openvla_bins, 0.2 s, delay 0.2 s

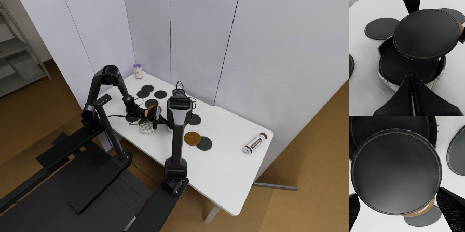R 43 52 1050, 9 77 63, 80 -43 41, 98. L -54 39 1100, 87 35 36, -2 74 -67, 0. Camera 890, 0 -67 -74

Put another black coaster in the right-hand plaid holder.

128 128 128 128 128 128 205 128 128 128 128 128 128 0
